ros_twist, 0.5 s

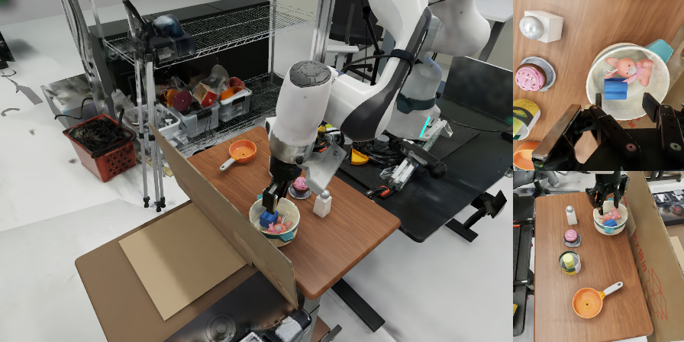R 647 93 93, 5 -13 -99, 90 45 -1, 58. Camera 984 508 655, -42 -63 -66, -83 56 0

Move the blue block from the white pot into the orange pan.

twist: {linear: {x: 0.001, y: 0.000, z: 0.000}, angular: {x: 0.00, y: 0.00, z: 0.00}}
gripper: {position: 0.059}
